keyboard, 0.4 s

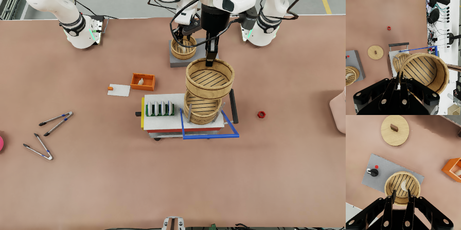R 45 793 718, -1 100 0, -87 -1 -49, 41. L 104 510 371, 1 94 -33, -11 -33 -94, 8. Camera 933, -2 94 35, 100 2 0

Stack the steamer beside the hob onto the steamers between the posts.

R> a3 f37 w1 q1 L> d1 f27 w3 x8
